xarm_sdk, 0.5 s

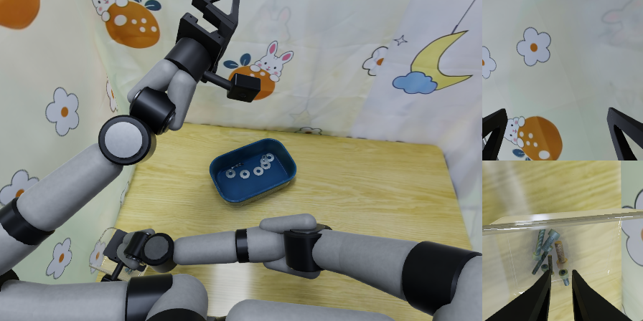R 193 383 35, 8 30 -95, 25 91 31, 18. L 454 143 547, 92 -39 8, 23 34 -91, 89. Camera 9 79 830, 53 4 -84, 8 -100 0
right.set_servo_cartesian([193.3, 383.0, 35.4, 161.7, -0.4, 164.6])
right.set_gripper_position(172)
left.set_servo_cartesian([454.2, 143.2, 546.9, -84.8, 23.7, -110.8])
left.set_gripper_position(841)

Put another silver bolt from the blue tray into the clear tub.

right.set_servo_cartesian([199.4, 364.9, 75.3, 161.8, -0.2, 163.7])
right.set_gripper_position(107)
left.set_servo_cartesian([454.1, 143.0, 547.0, -84.8, 23.7, -110.8])
left.set_gripper_position(840)
